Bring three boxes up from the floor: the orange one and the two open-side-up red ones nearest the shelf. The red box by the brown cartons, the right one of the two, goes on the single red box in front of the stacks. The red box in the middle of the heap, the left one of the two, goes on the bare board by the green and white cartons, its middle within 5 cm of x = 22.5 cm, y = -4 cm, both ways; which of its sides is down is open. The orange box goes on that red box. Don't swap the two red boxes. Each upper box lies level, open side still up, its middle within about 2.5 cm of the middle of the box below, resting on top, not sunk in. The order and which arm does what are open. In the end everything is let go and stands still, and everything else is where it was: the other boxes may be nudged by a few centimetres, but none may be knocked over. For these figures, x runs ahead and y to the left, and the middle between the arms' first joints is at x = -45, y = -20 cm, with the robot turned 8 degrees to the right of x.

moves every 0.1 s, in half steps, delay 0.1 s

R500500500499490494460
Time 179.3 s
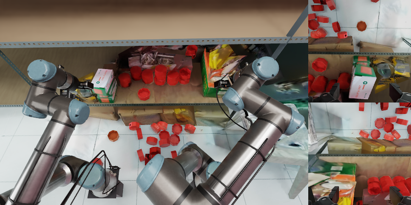C556 R585668383499587549400498500088 L402667384499588548400499499087

R500500500501480488460
R500500500501480490460
R500500500501484492490
R500500500499490494460
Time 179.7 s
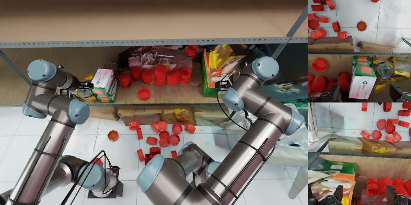C556 R585668383499587549400502494069 L402667384499588548400499499087

R500500500500496498467
R500500500500498498480
R500500500500498500480
R500500500500500500487
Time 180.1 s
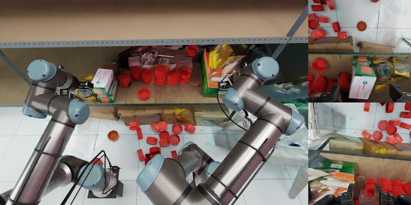C556 R585668383499587549400503492036 L402667384499588548400499499087

hold
R500506504
R507520515498498500500
R515544533496496500500
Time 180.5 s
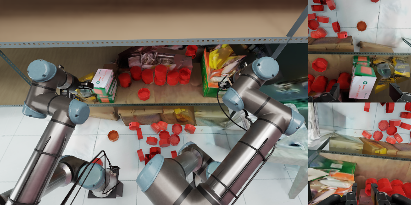C556 R585668383499587549400503491027 L402667384499588548400499499087

R523576552494492501500
R528612572492490501500
R526648586490488501500
R518684597486486499500
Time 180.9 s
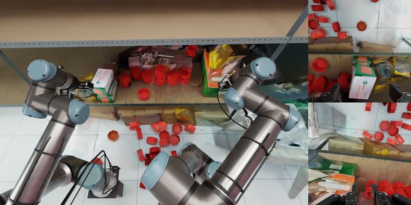C556 R588676389497588547401503489027 L402667384499588548400499499087

R505716600484484499500
R486744596484484497500
R482694572488488499500
R465708559486486497500
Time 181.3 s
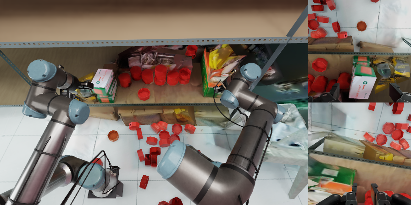C556 R590700401495591541402502483027 L402667384499588548400499499087

R448722547486484497500
R429746532484482495500
R437698520488486497500
R424706503488486495500
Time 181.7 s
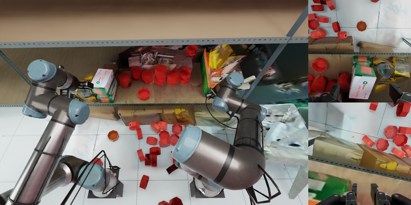C556 R584726407493593535403502476027 L402667384499588548400499499087

R414706483488486495500
R403714466486484495500
R397712449485482493500
R396698435485484493500
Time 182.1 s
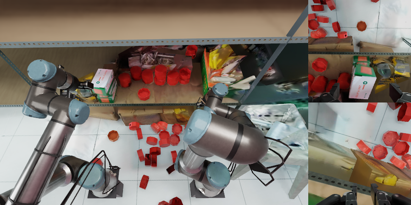C556 R575751407493595530405503470027 L402667384499588548400499499087

R403672428487484493500
R415644427490486495500
R432612434492490495500
R451578448494492497500
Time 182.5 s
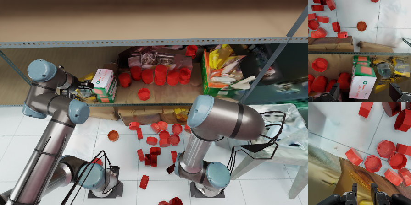C556 R563773399494597524407503464027 L402667384499588548400499499087

R469550465496496498500
R482528479
R491514489
R495506494
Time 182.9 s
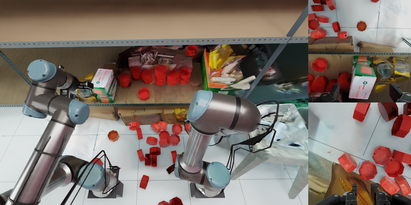C556 R559780394495597522408503462027 L402667384499588548400499499087

R498504496
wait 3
R496506504500498500500
R491522517500496498500
R481548536498492498500
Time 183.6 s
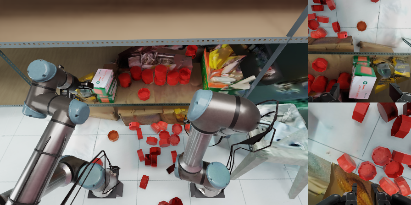C556 R558781394494597522408503461027 L402667384499588548400499499087

R469582555496488498500
R454620568494482499500
R436660574492478499500
R422694571490476499500
